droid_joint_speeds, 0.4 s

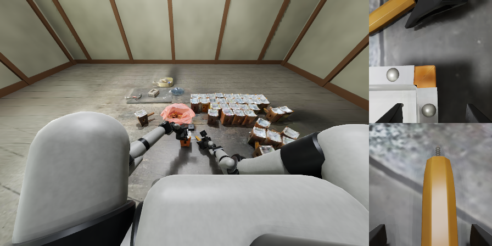R joints -5 -13 22 -42 -42 -12 -30, 569 -74 25, 65 45 -61, 56 -83 -1, 53. L joints -18 25 -37 -84 -22 15 -60, 520 45 147, 5 -51 -86, -100 1 -6, 40. Torso joints 62. Base. Camera 66 59 781, 69 0 -72, 0 -100 0

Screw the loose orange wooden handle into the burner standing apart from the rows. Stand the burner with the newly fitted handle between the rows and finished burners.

[-0.02, -0.02, 0.00, 0.00, 0.00, 0.03, 0.00, 0.40, 0.00, 0.01, 0.00, -0.02, 0.00, 0.01, 0.00, 0.55, -0.027, 0.000, 0.000, 0.000]
